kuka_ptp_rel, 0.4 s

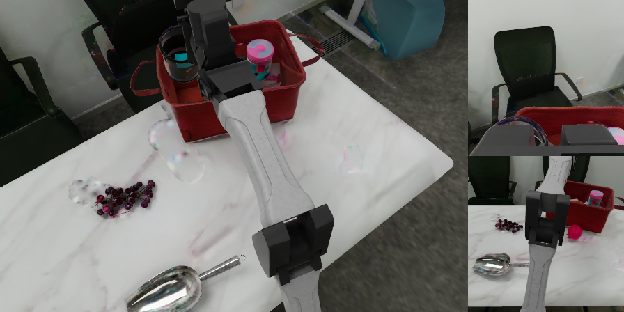R joints -34 131 141 -25 5 3, 532 -369 307, 75 -61 -26, -63 -77 -3, 4. Camera 170 19 771, 27 -39 -88, -82 -57 0

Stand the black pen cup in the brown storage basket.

PTP_REL {A1 -0.03, A2 3.14, A3 1.26, A4 0.19, A5 0.23, A6 0.14}
GRIP(0.0)
